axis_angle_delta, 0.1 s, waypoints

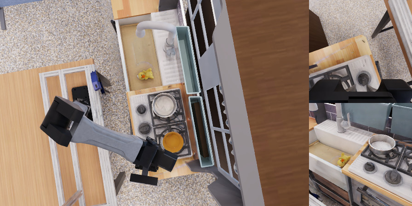R 249 -198 47, -10 -33 -94, -94 33 -2, 28. Camera 291 -72 962, 1 5 -100, 98 -17 0

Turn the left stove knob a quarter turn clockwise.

position: -0.5 0.2 -1.4; rotation: 0.54 0.83 0.13 2.3
